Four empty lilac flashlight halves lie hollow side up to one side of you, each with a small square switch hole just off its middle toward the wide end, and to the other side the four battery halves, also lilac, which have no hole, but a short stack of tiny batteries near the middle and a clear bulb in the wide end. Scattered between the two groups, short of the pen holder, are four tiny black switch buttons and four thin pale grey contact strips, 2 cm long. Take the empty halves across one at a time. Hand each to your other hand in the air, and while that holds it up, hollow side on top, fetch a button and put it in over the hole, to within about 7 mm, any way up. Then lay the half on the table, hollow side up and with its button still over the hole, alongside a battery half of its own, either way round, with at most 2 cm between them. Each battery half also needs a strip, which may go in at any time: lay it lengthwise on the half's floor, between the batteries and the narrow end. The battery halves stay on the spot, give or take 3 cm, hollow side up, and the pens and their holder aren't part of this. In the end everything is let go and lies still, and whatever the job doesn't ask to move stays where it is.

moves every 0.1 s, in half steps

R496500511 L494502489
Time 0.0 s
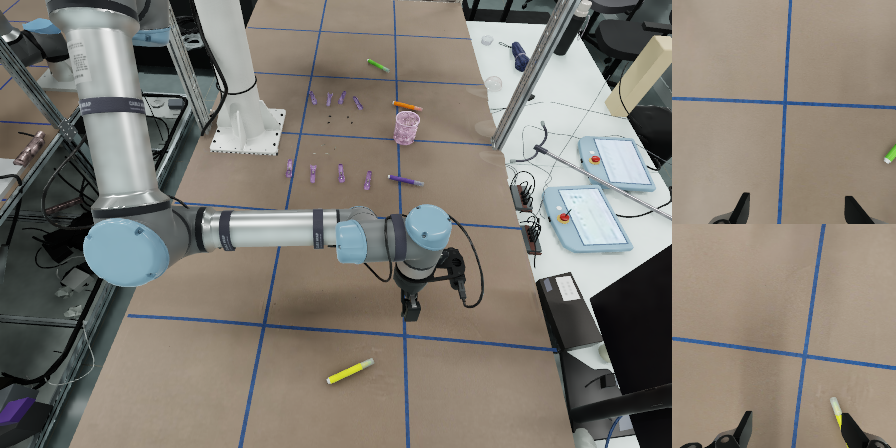C556 R536703333502600500503500400087 L543693722507600501493502400088

R491500520 L491502479
R476502553 L475506448
R463502580 L462508420
R442504621500504500500 L442512379500500503500
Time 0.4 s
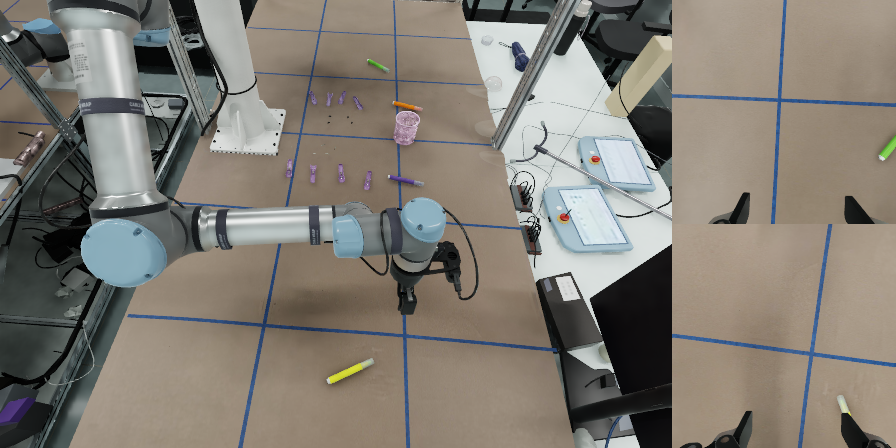C556 R534703338502600500504500400087 L541694716507600501493502400088

R427504654 L428516347
R415506679500506500500 L413518320
R407506699 L407520302
R402504708498506501500 L402520293500502503500
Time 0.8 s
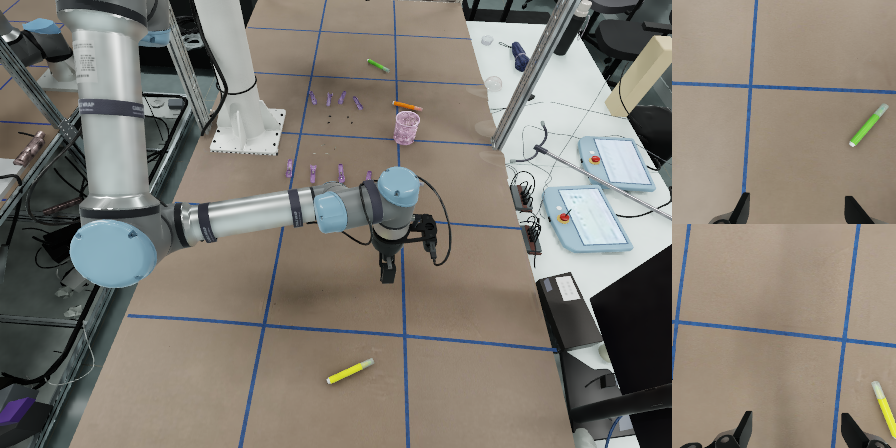C556 R525704359502600500501500400087 L532696696505600501493502400088

R399504713 L398520289
R398504716 L395520285
R397504717501506502500 L395520285500500503500
R397504717 L394520284
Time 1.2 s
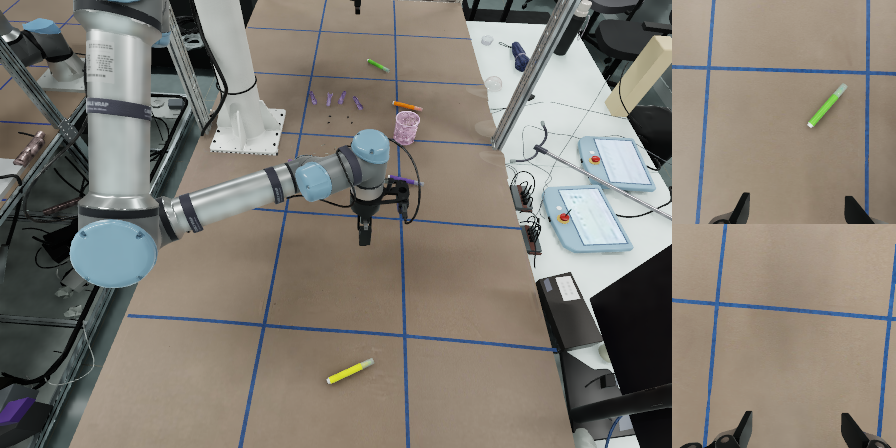C556 R513705385501600500499500400087 L519699670504600501492502400088

R397504717 L394520284498500504500
R398504716500506500500 L396520283
R398504716 L396520283
R397504715500506500500 L396520283
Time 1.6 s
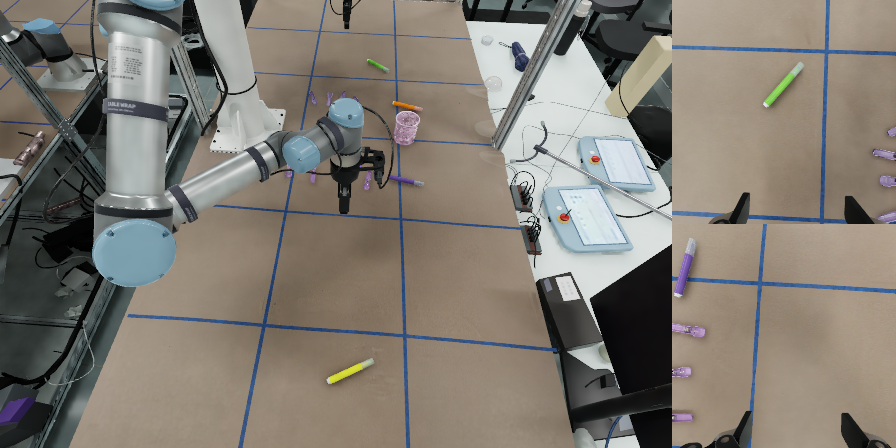C556 R501706411501600500497500400087 L507702644503600501492501400088

R397504717 L394520284498500504500
R397504717500506500500 L394520284
R397504717 L394520284
R397504717500506500500 L397520287
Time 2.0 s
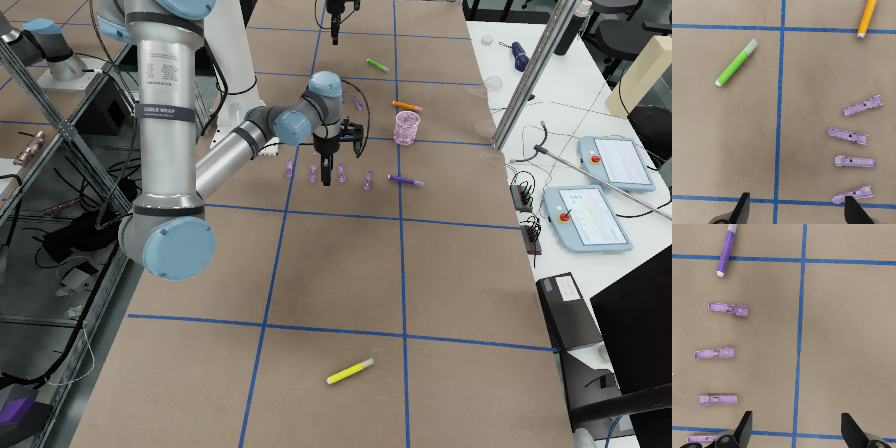C556 R489706437501600500495500400087 L495705618501600501492501400088

R397504717 L399520293500502503500
R404504704501506502500 L411516317
R410502689 L421514342
R426502655 L442510382
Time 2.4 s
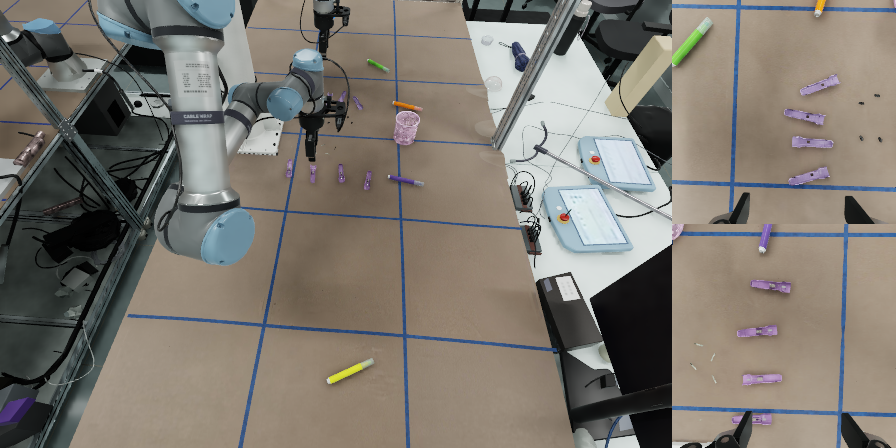C556 R477707462500600500493500400087 L484707596500600501491501400088

R440500625 L457508416
R459500586 L474504449
R475500554 L486502470
R486500530 L493500485
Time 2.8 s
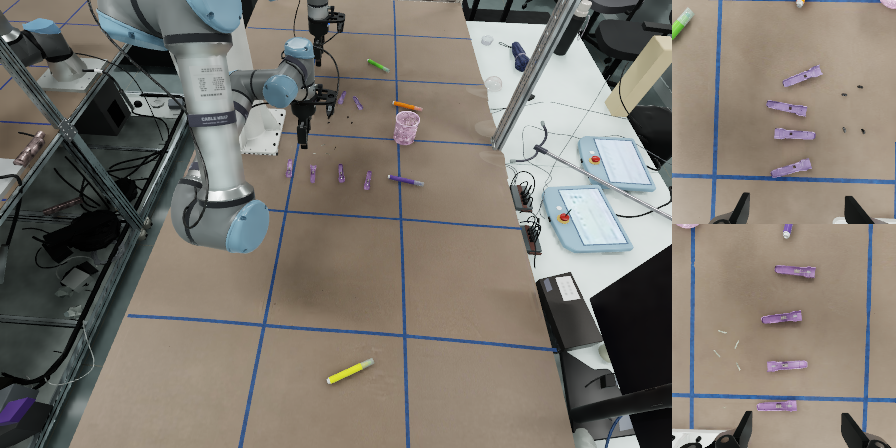C556 R471707474500600500492500400087 L480707588500600501491501400088

R493500516 L496500493
R498500507
hold
hold
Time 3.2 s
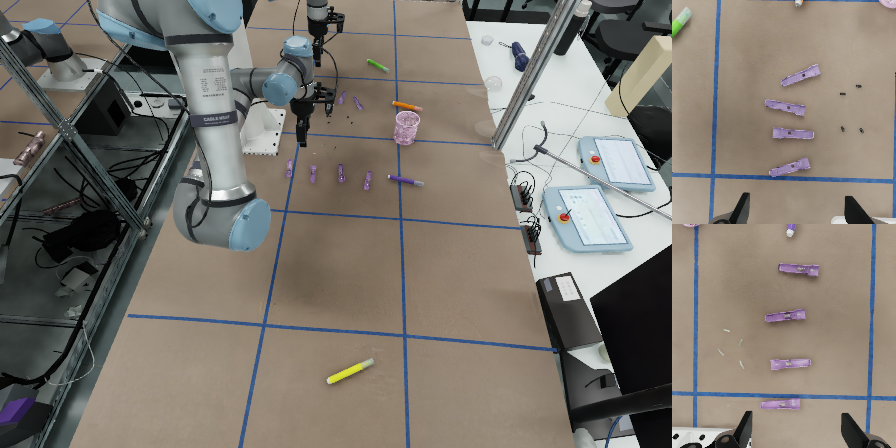C556 R471707475500600500492500400087 L480707587500600501491501400088

hold
hold
hold
R507500505499492496460 L514500499498510501460
R513500510499484493460 L527500496498522501460
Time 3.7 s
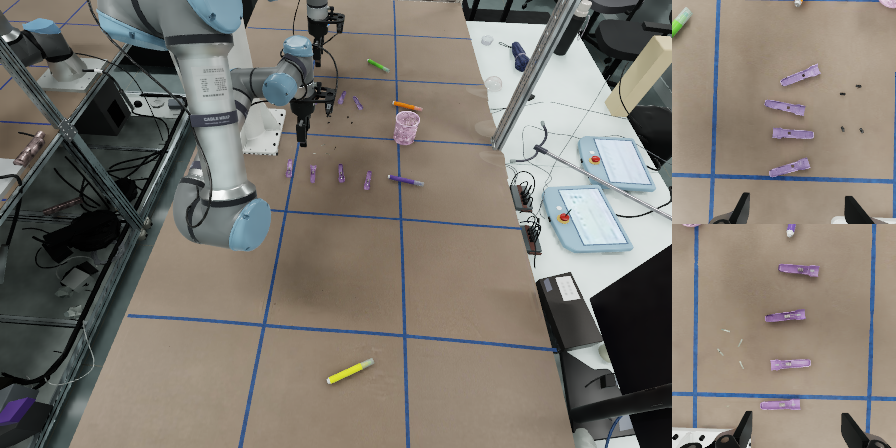C556 R471707476500600500493500400087 L480708587500600501490501400088

R533500527500458482460 L568500491498554501460
R551500543501434470490 L604500484498584501490
R572500562508406460460 L646512478500620500460
R589502577513386450473 L677524473500646500470
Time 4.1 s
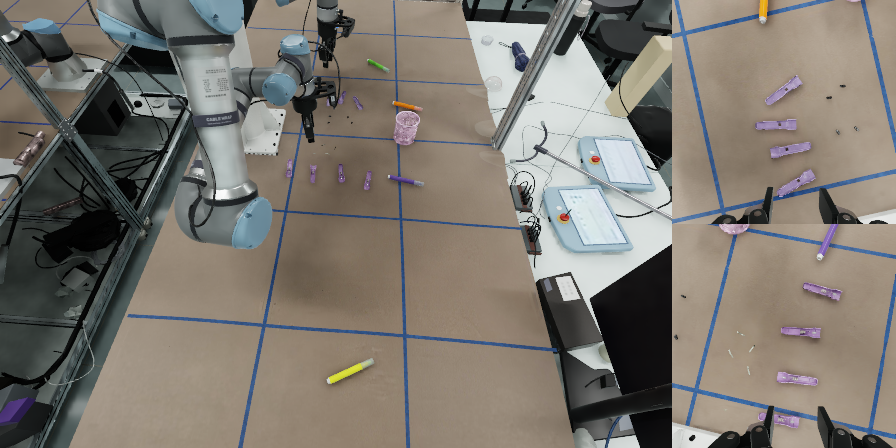C556 R477707480511599503518501402047 L490708585500600501460500408048

R601514588524372447485 L686548471500654500480
R605528592529364445485 L689568471500654500480
R607552595539360447500 L661590476498632501493
R609572594546358452500 L634606480498608501500
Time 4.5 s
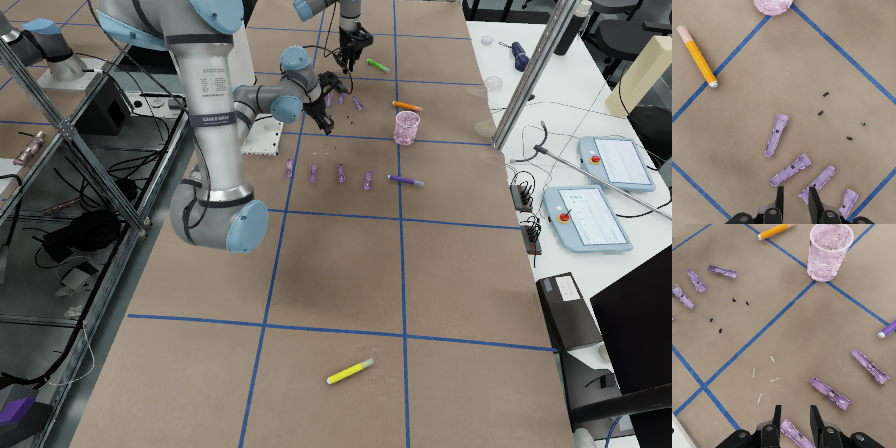C556 R489711492524594525567502426032 L510716582500600501416500446028

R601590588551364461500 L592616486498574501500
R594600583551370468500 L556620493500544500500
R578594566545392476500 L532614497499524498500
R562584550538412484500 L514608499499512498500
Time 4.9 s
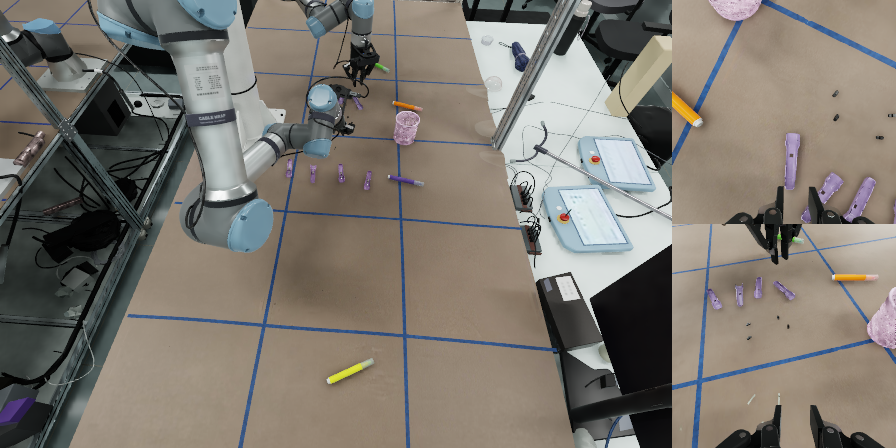C556 R501723503515582555596502471032 L519730581500600501406500467028

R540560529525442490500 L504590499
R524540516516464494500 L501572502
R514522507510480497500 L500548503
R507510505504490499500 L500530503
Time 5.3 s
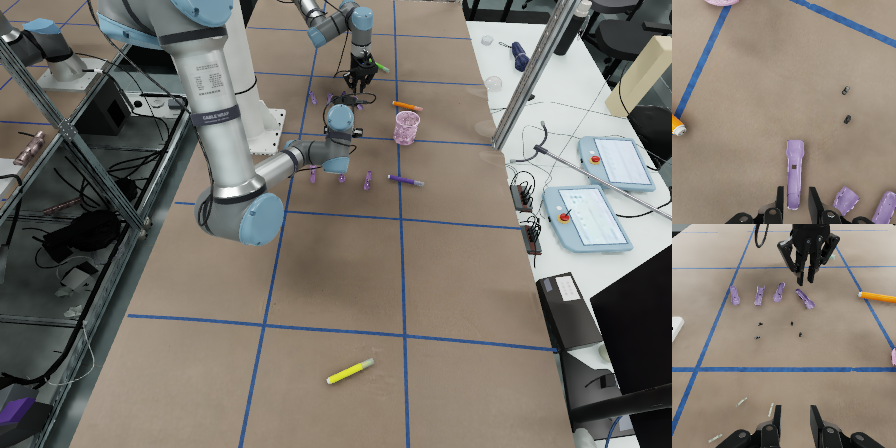C556 R504729506506577563600500490032 L520739581500600500405500469028

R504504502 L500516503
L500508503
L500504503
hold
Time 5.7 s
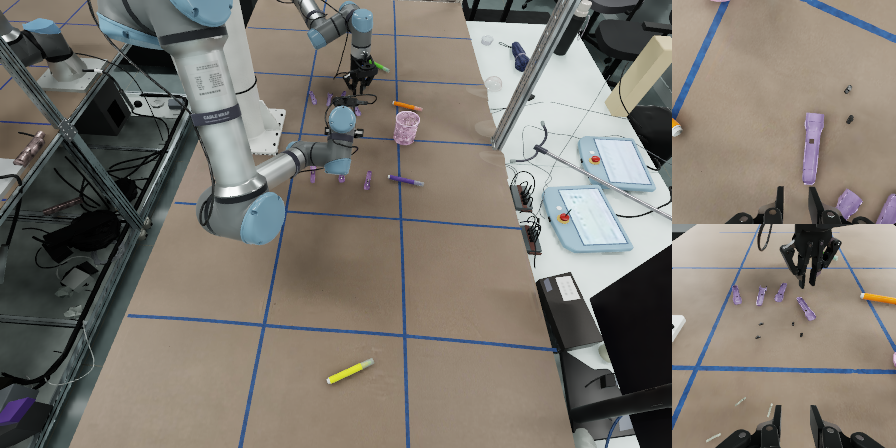C556 R505730506505577564600500492032 L520740581500600500405500469028

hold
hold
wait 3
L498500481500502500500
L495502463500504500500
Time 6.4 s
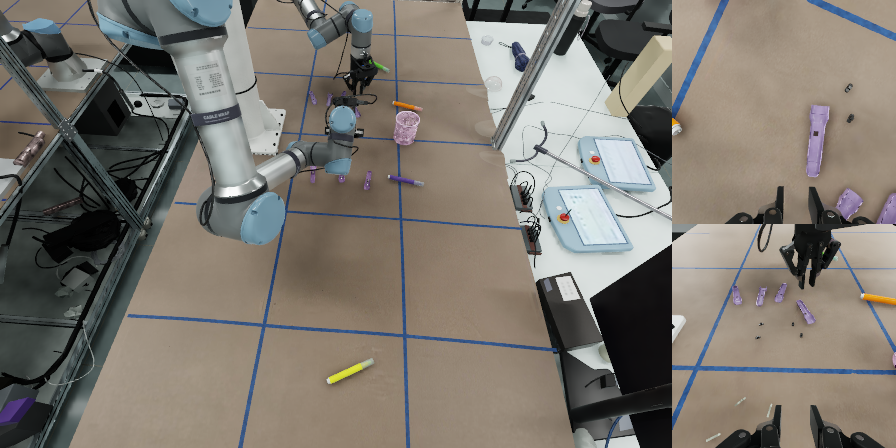C556 R505729506505577564600500492032 L520740581500600500405500469028

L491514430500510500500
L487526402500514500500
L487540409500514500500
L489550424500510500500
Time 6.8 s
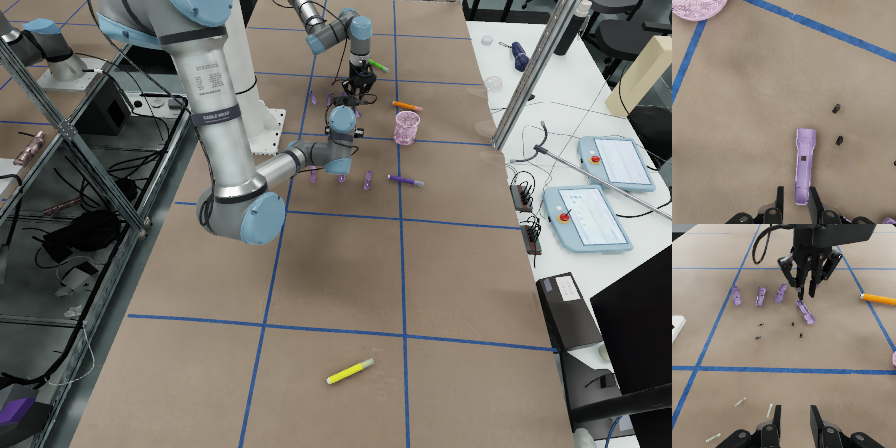C556 R505729506505577564600500492032 L518743572500600500404500474028

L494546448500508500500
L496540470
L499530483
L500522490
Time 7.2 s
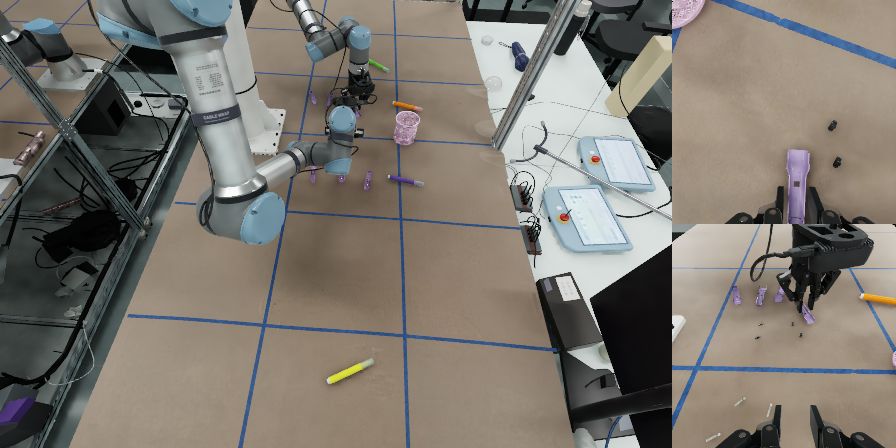C556 R505729506505577564600500492032 L518749567500600500403500476028

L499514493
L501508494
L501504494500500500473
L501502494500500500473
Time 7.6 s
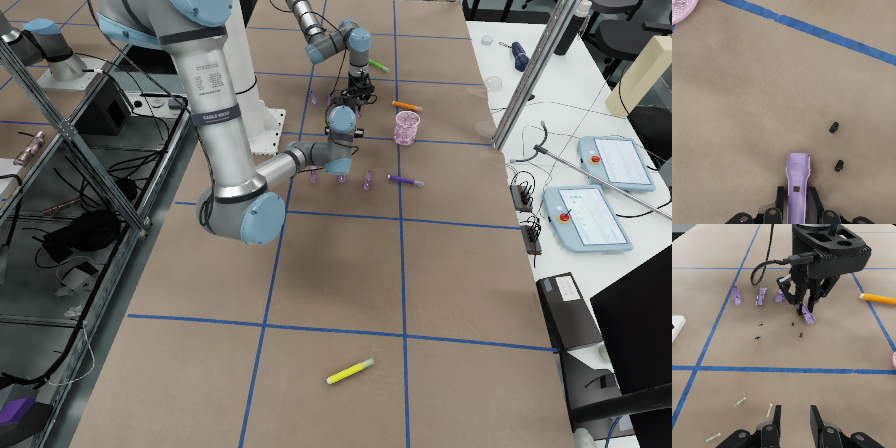C556 R505729506505577564600500492032 L518750567500600501403500476027

L501500494500500500473
L501498494
L501490494500500500485
L502482496500500500485
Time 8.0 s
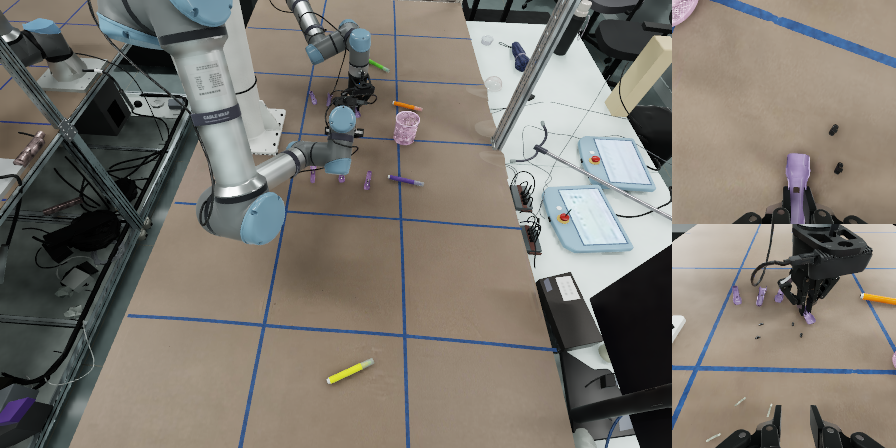C556 R505729506505577564600500492032 L518750566500600501403500476016

L502458499500498500485
L502432499
L500414490500482500490
L499402483500466500490
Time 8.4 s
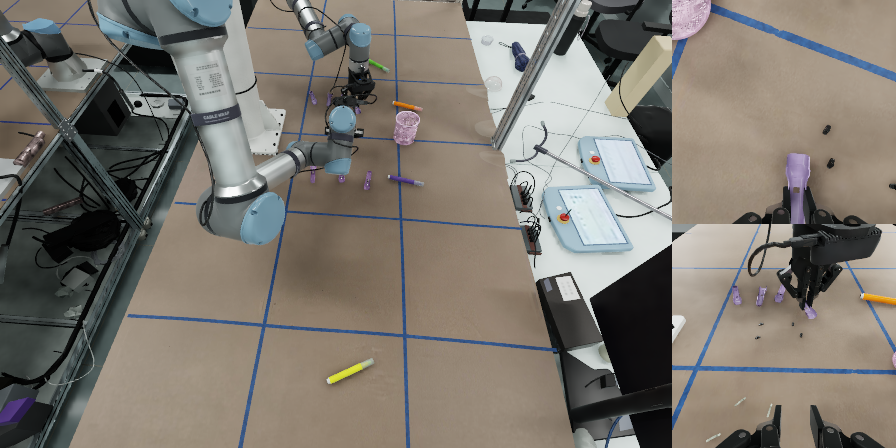C556 R505729506505577564600500492032 L517744566500600501403500474016

L492416462500430500490
L487430443500398500490
L482454424500364500490
L477472410500340500490
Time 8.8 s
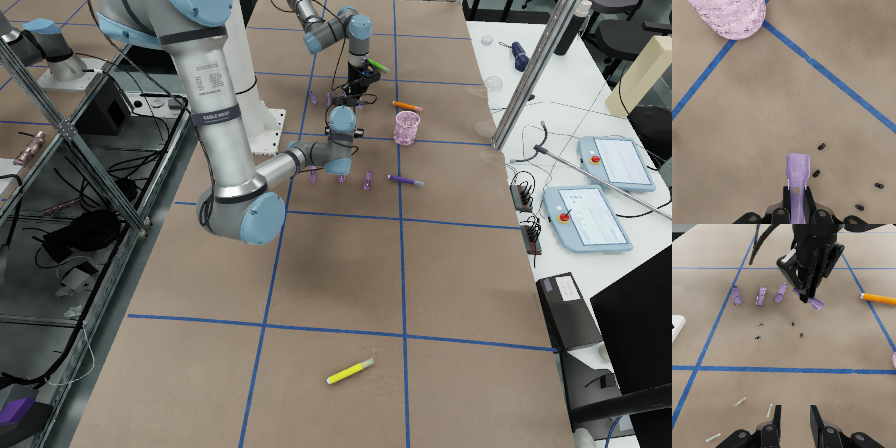C556 R505729506505577564600500492032 L516735560500600501420500440016

L473484401500326500490
L472494396500316500490
L472496394500310500490
L471498389500304500490
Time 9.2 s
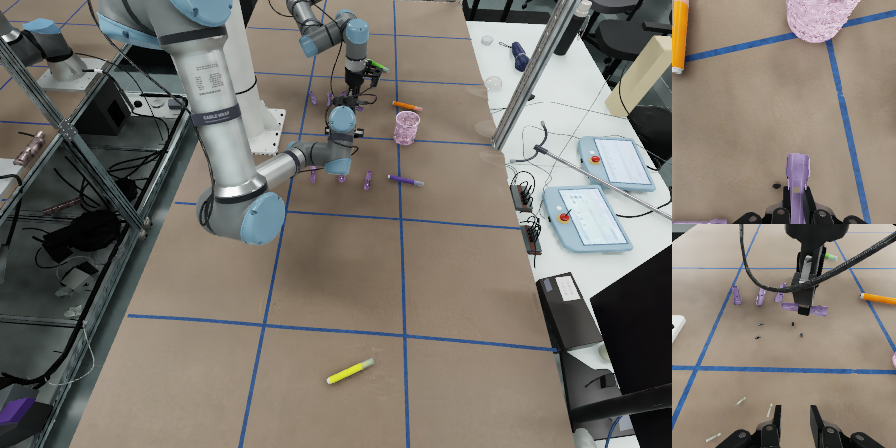C556 R505729506505577564600500492032 L513734548499600500476500403016

L470500385500298500490
L469500381502290499490
L469500378502284499490
L466500375500278500490
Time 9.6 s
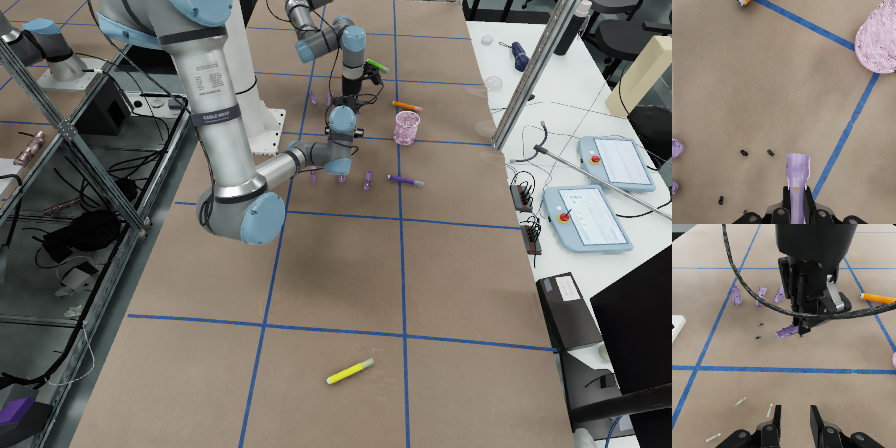C556 R505729506505577564600500492032 L510734537499600500543500410016

L467498379500288500490
L470498385500296500490
L474498402500328500490
L479498421500360500490
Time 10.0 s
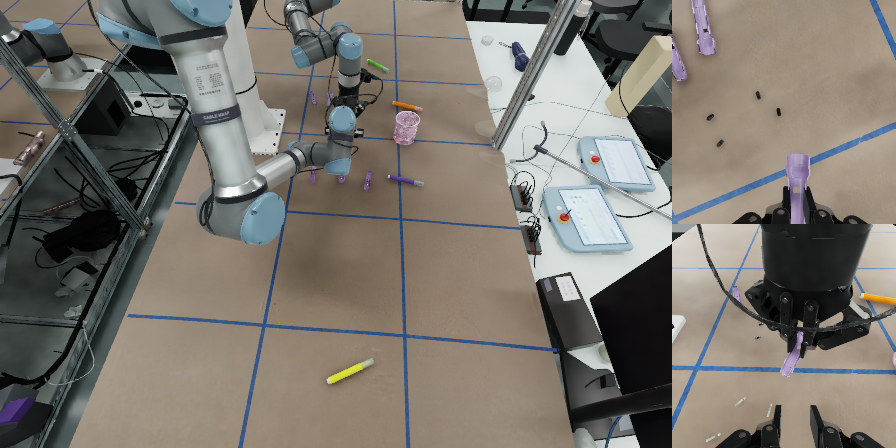C556 R505729506505577564600500492032 L508734527500600500587500450016

L484498443500400500490
L490500466500438500490
L493500482500466500490
L496500493500484500490
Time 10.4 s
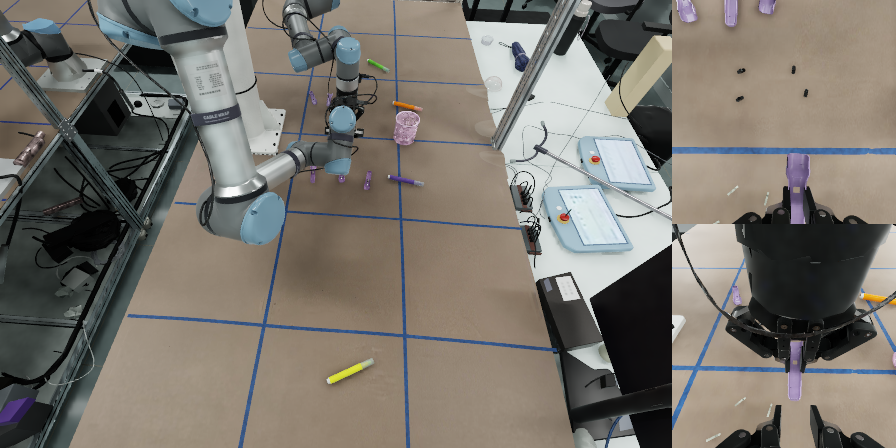C556 R505729506505577564600500492032 L506734521500600500599500489016

L499500496500492500490
hold
hold
hold
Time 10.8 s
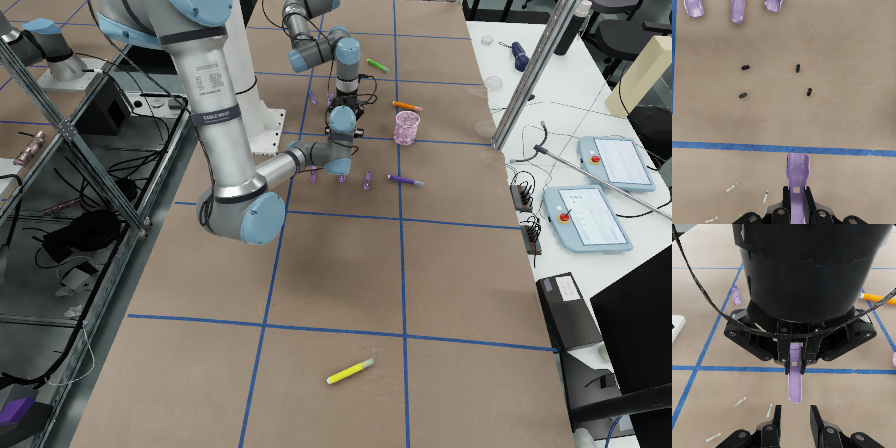C556 R505729506505577564600500492032 L506734520500600500600500492016

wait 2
R500500503
R501502507
R501504517
R502508524
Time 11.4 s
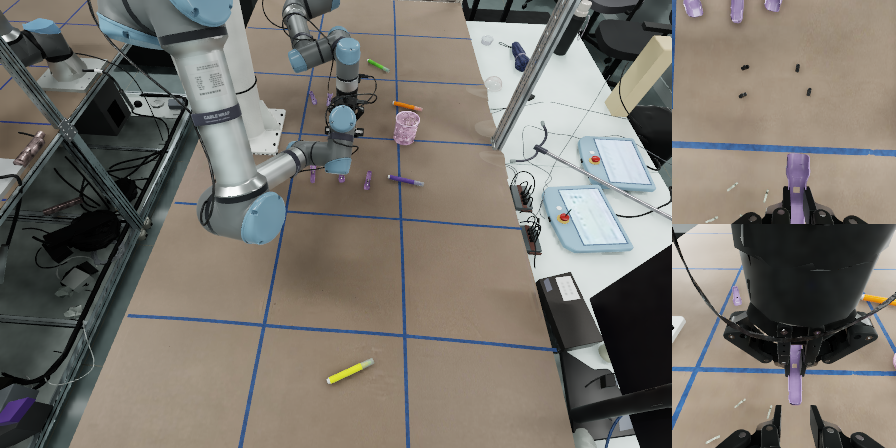C556 R505729507505577564600500492032 L506734520500600500600500492016

R502512534
R503514541
R503514541
R503512539
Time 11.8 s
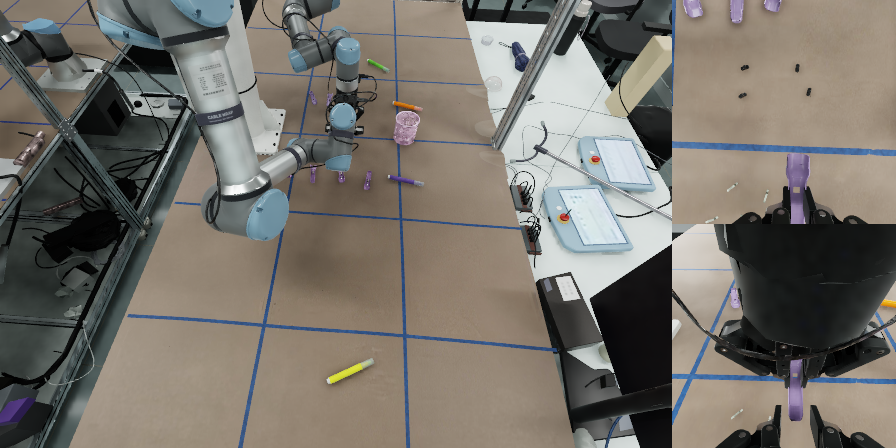C556 R505731512505577564600500492032 L506734520500600500600500492016

R503510529
R502508522
R501506514500500500468
R501504507500500500468
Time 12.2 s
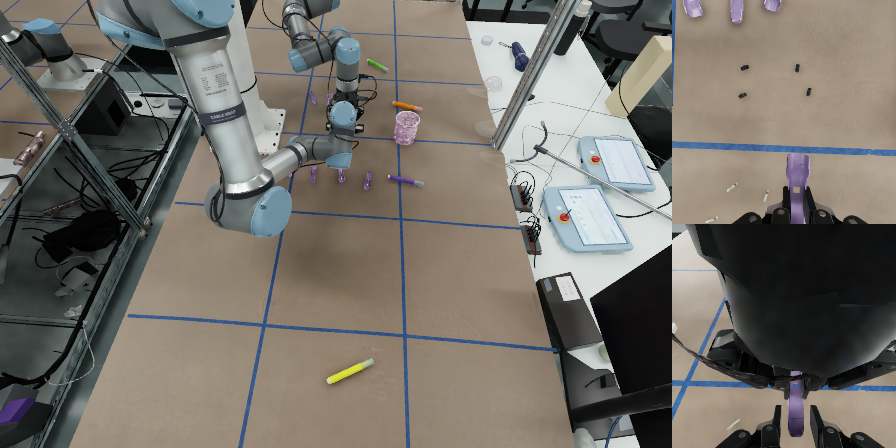C556 R505732514505577564600500492032 L506734520500600500600500492016

R501502504500500500468
R500502503
R500500503500500500481
R500500503500500500485
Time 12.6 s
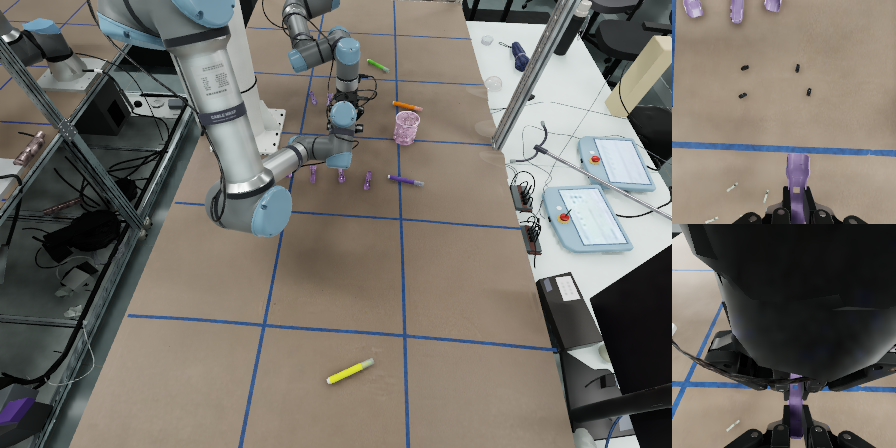C556 R506732515505577564600500492016 L506734520500600500600500492016

R500500503500500500485 L500498500500500500514
R498500501500500500485 L500496500500500500512
L500496500500500500512
L500494500500500500512
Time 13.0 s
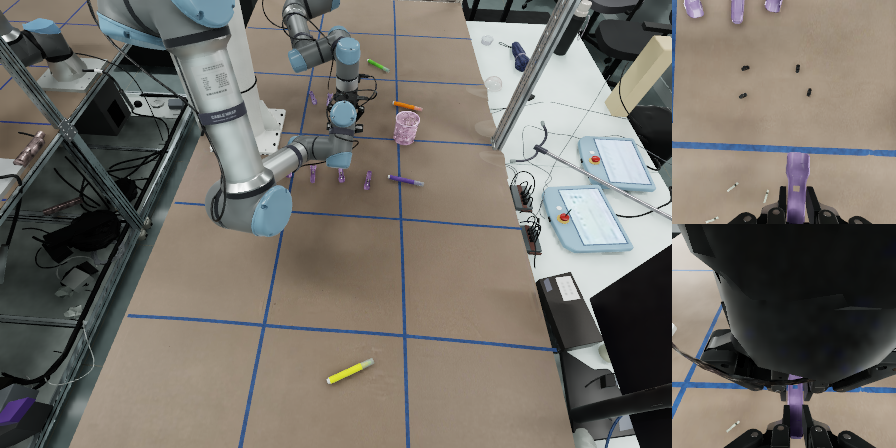C556 R505732515505577564600500492016 L506734520500600500600500492026

L500488500
L500482500
L503470503
L502458506500502500500
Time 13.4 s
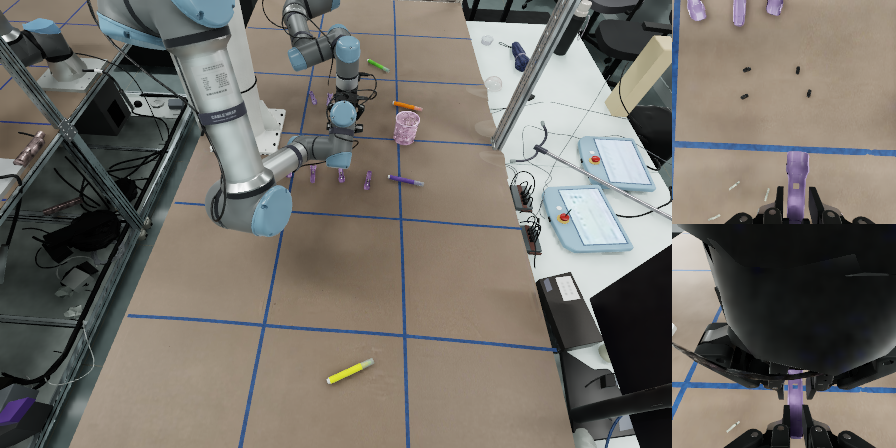C556 R505732515505577564600500492016 L506732521500600500600500492028

L509458529500510500500
L515460553500516500500
L525482596500528500489
L534504635501536502489
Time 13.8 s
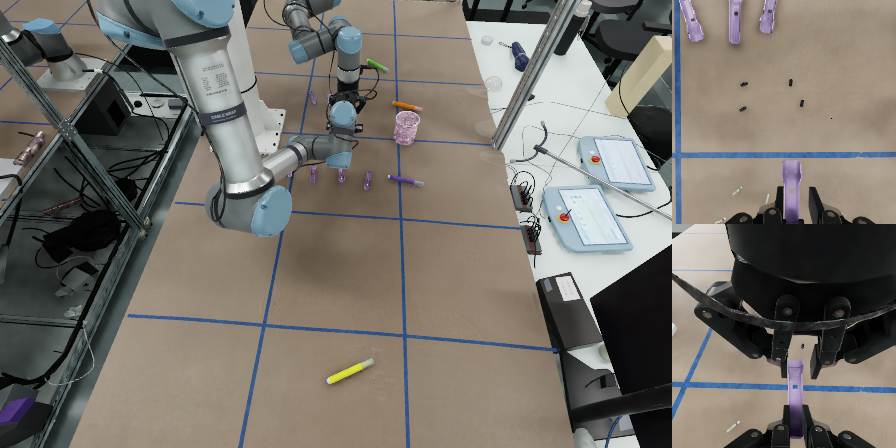C556 R505732515505577564600500492016 L507727526500600500599500486028

L536532641500540500489
L535552640500538500490
L525558606500530500500
L518558576500520500500
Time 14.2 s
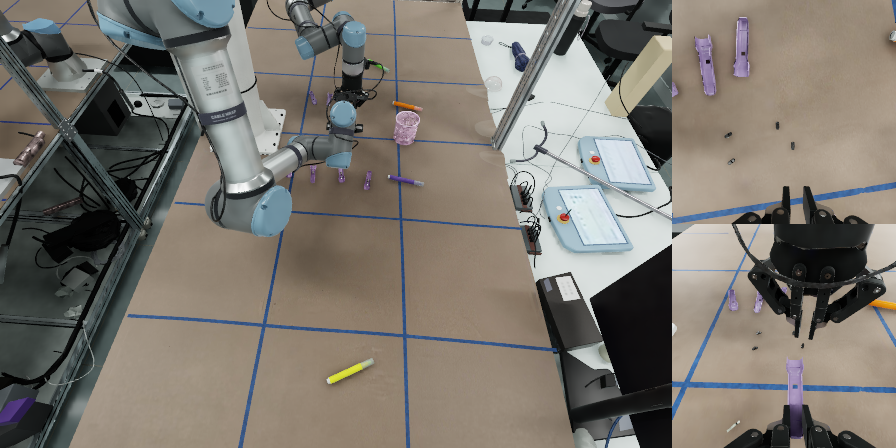C556 R505732515505577564600500492016 L511732542500600500596500471017

L511544545500512500500
L506530526500508500500
L504520515
L502510509
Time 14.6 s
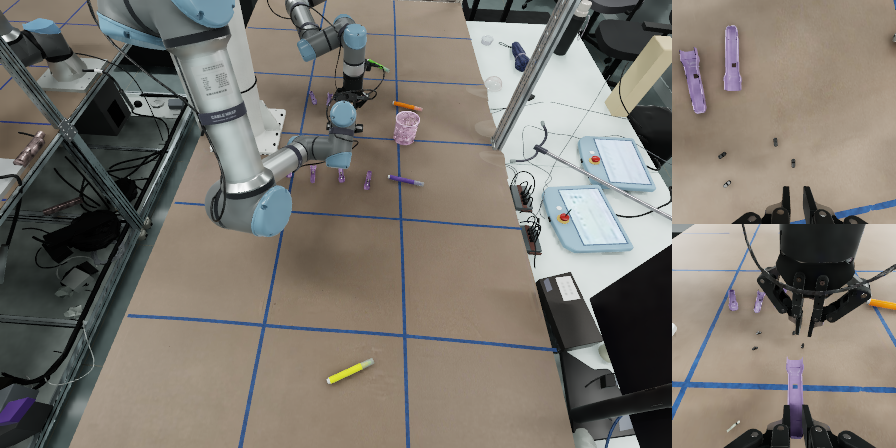C556 R505732515505577564600500492016 L512736546500600499594500467017

L502506506
L501504504
L503504503
hold
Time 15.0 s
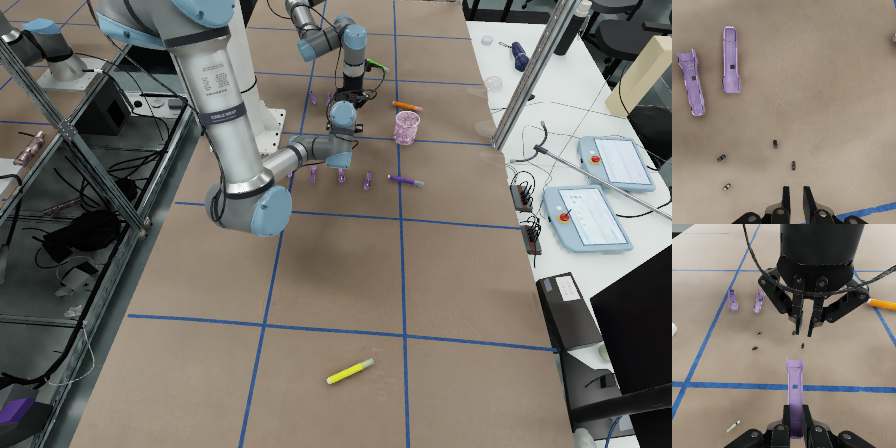C556 R505732515505577564600500492016 L512737546500600500594500466017

hold
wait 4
L500504503500496500500
L502512509500492500500
L503532510500490500500
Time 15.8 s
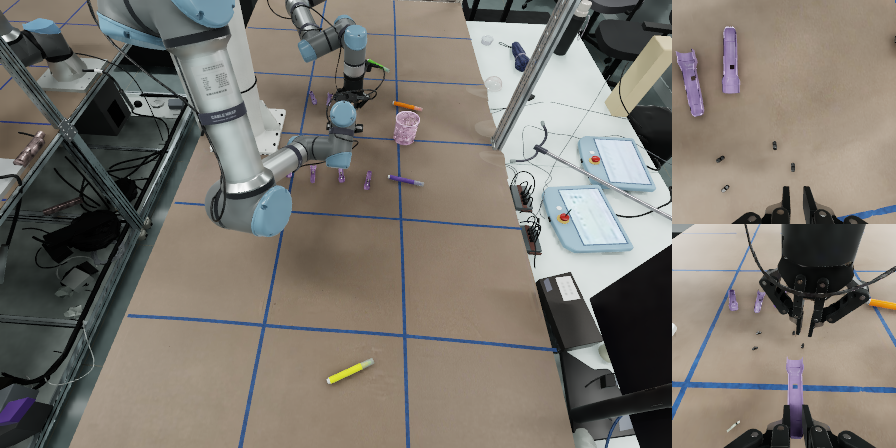C556 R505732515505577564600500492016 L513737547500600500595500468017

L503552513500488500500
L502566512500492500500
L499572508
L497564505
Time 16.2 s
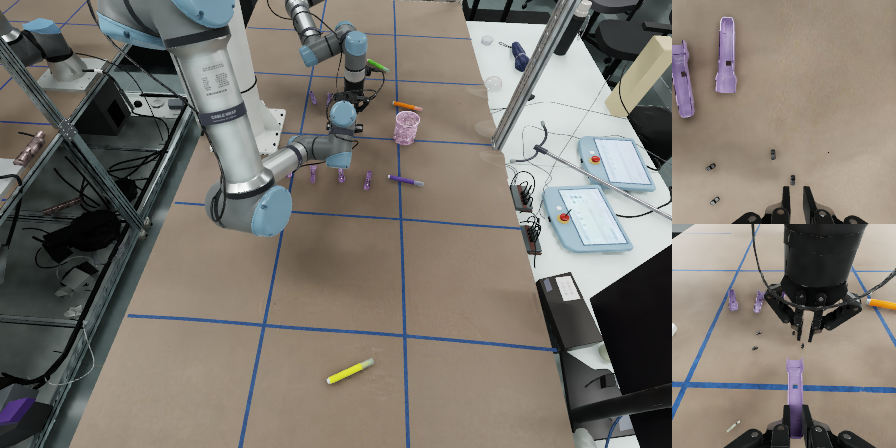C556 R505732515505577564600500492016 L513744548500600500596500471017

L497554503
L496540501
L496528501
L497518500
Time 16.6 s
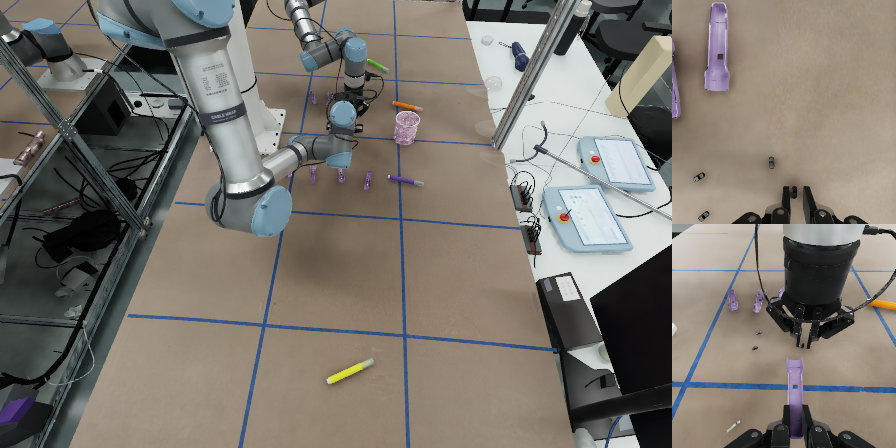C556 R505732515505577564600500492016 L513749548500600500596500472017

L497512500
L497508500500500500483
L497506500500500500483
L497504500500500500483
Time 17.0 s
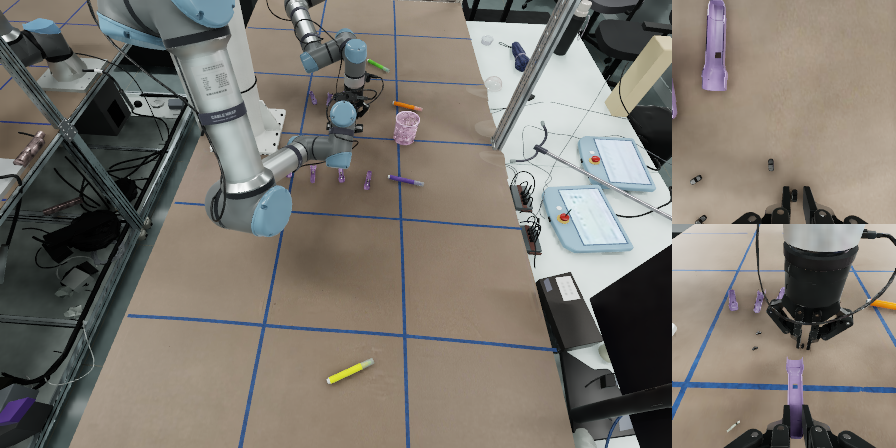C556 R505732515505577564600500492016 L513750548500600500596500472010

L496502501
L498490501
L498480501
L498444501
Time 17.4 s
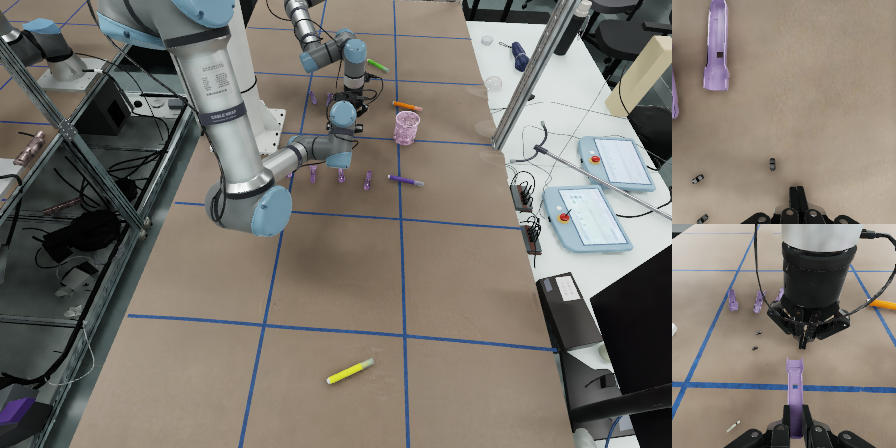C556 R505732515505577564600500492016 L513750548500600500596500472004

L500412500
L497382484500496500497
L495364468500492500497
L483378429500484500497
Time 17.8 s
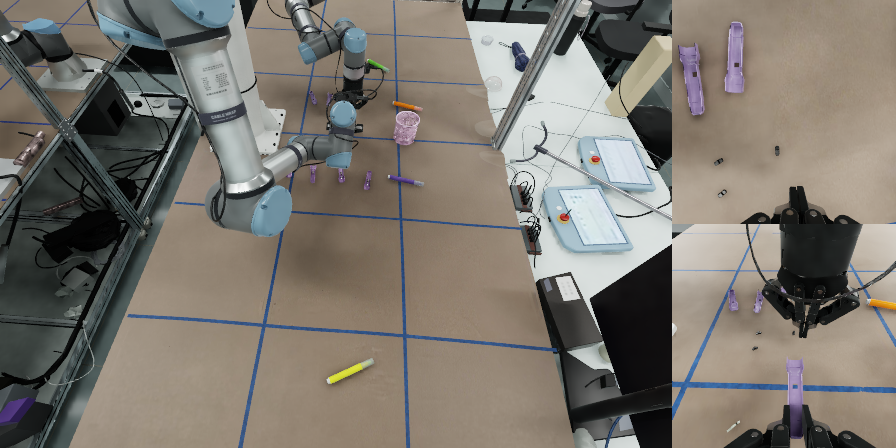C556 R505732515505577564600500492016 L512738547499600500596501473004

L473394392500476500497
L467428372500470500497
L461456358500468500497
L467482379500472500497
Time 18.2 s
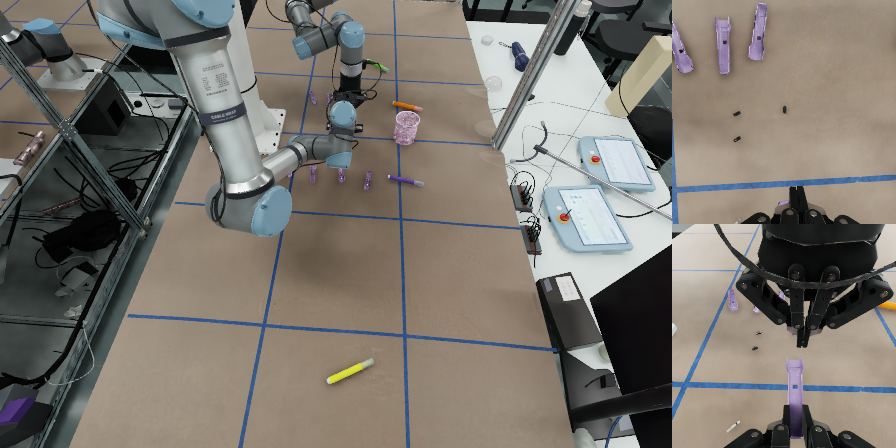C556 R505732515505577564600500492016 L509728533499600500599501484004

L473500401500478500497
L482512434500486500497
L490520459500492500497
L494518477
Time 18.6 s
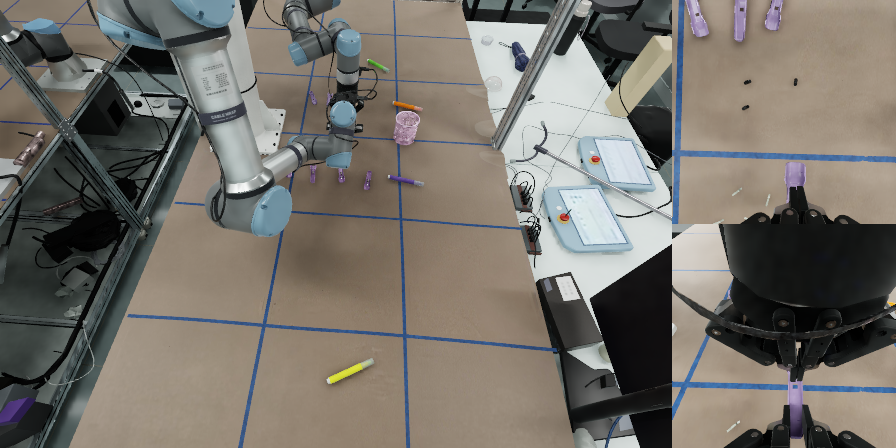C556 R505732515505577564600500492016 L506730524499600500600501491004

L497514487
L499508493
L501504494
L501500494
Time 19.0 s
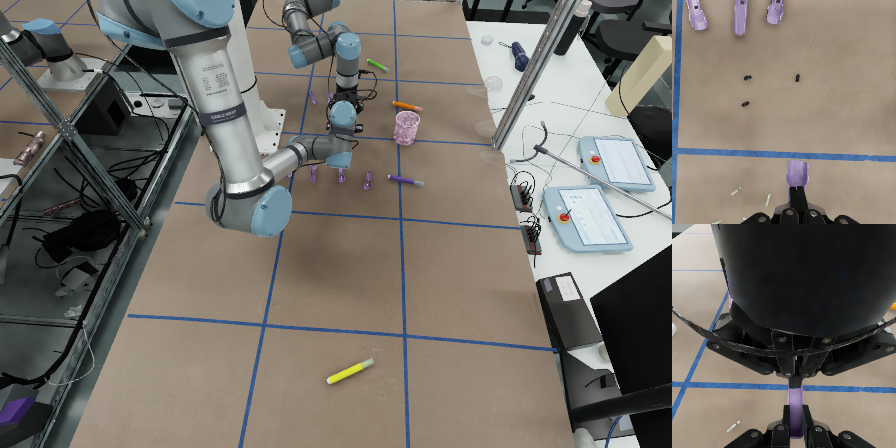C556 R505732515505577564600500492016 L506731523499600500600501492004

L502498496
L500498497
hold
hold
hold
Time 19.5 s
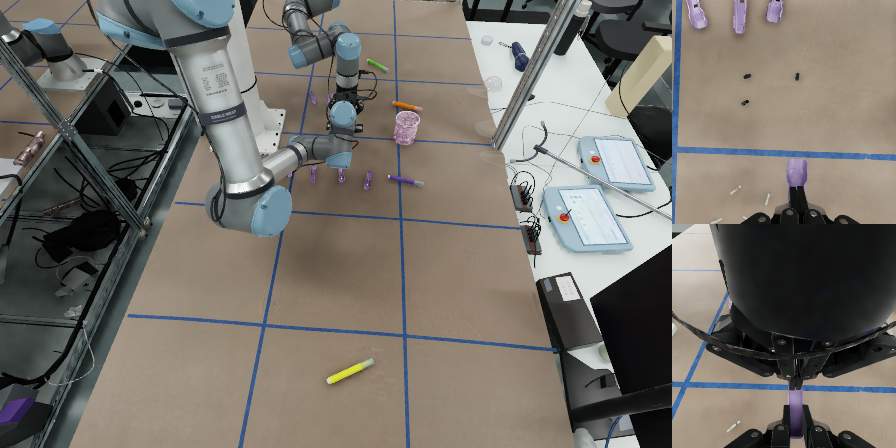C556 R505732515505577564600500492016 L506731523499600500600501492004

L500498500500500500514
L500498500500500500514
L500498500500500500514
L500496500500500500514
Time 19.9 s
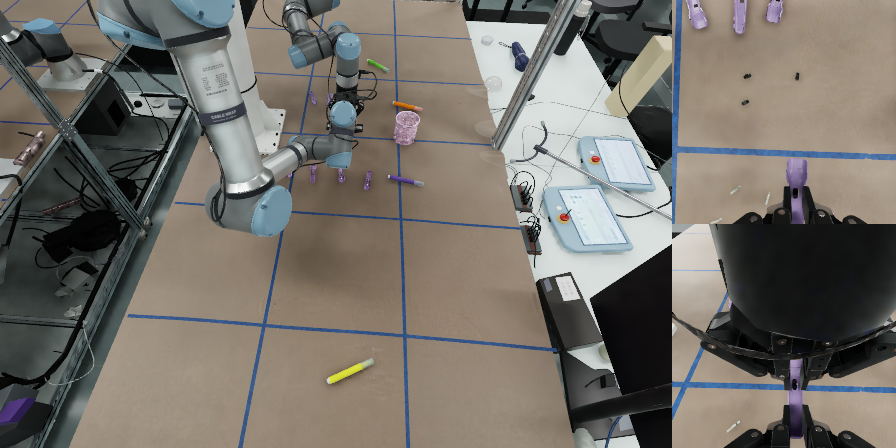C556 R505732515505577564600500492016 L506731523499600500600501492016

L500494500
R502500499 L501492502
R504500483502502499490 L500488513500516500500
R507500468502504499490 L500486526500532500500
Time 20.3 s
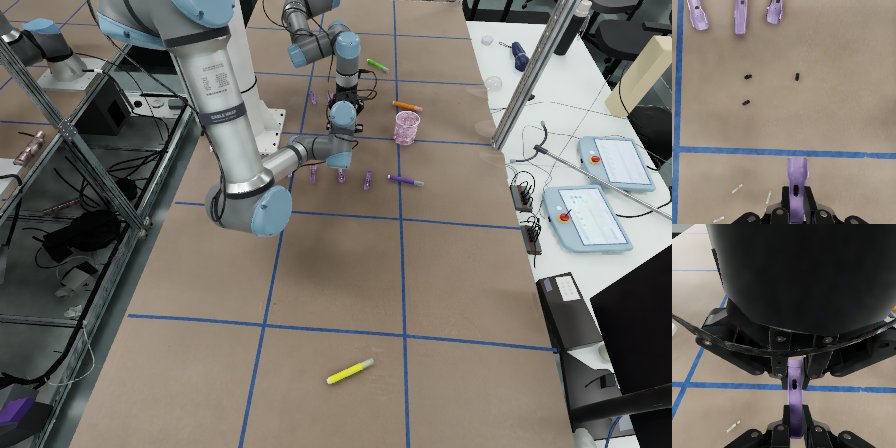C556 R505732515505577564600500492016 L505730523499600500599500490018

R515500433502508499490 L500488557500570500500
R522500401500512500490 L500494585500602500500
R528502371500516500490 L499498612500636500500
R531504350500518500490 L499502631500660500500
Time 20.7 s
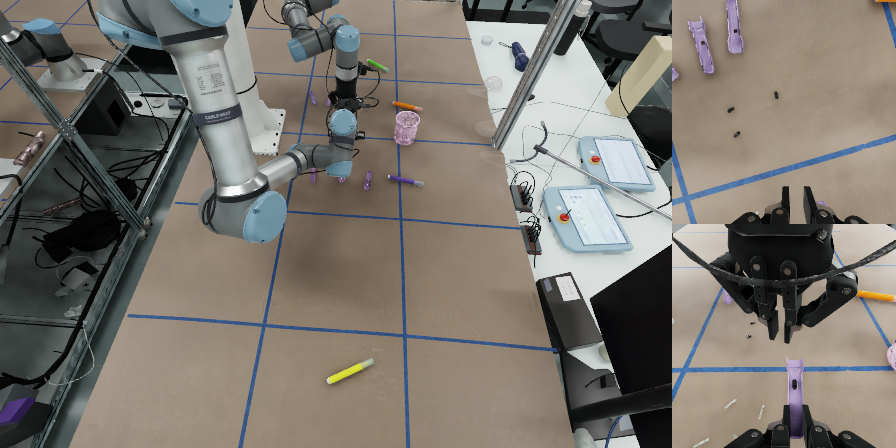C556 R508732504508576564599500488016 L505729531499600500588500453018

R533516335502520499490 L499506643500674500500
R535526329502520499490 L499508649500682500500
R534540327502520499490 L499510643500676500500
R535552329500520500490 L498512636500668500500
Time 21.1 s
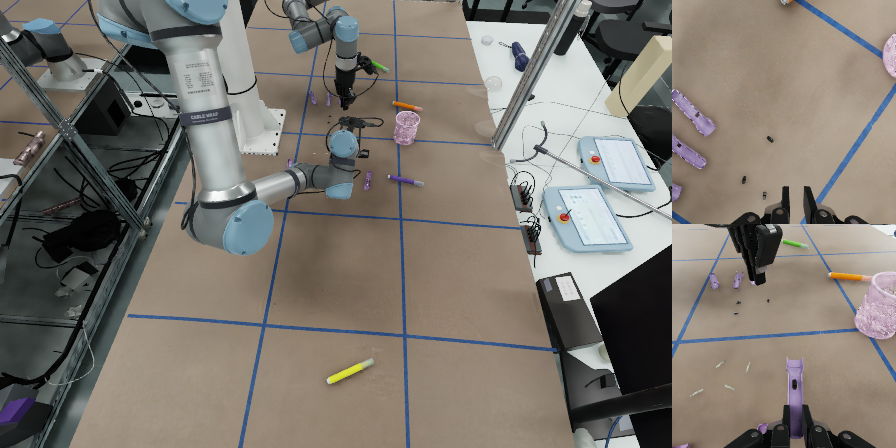C556 R512735484513576564598500480016 L505729547499600500538500408018

R531552350500518500490 L498512613500638500500
R526550372500514500490 L499510589500608500500
R519538407500510500490 L500508560500570500500
R513526437500508500490 L501506536500542500500
